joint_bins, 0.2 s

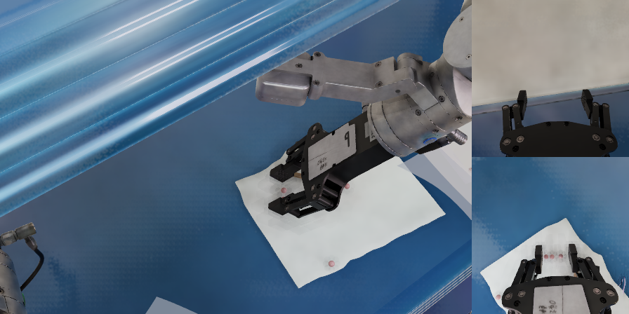R joints 38 41 -63 -104 54 49 -5, 435 -36 24, 40 48 -78, 78 -63 1, 33. L joints -1 9 1 -101 -6 27 -9, 569 235 119, 96 -13 -26, -13 -99 0, 70. Camera 172 210 563, 48 -34 -81, -57 -82 0

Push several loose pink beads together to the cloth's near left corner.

128 126 127 130 128 129 127 99 128 128 128 128 128 128 128 255
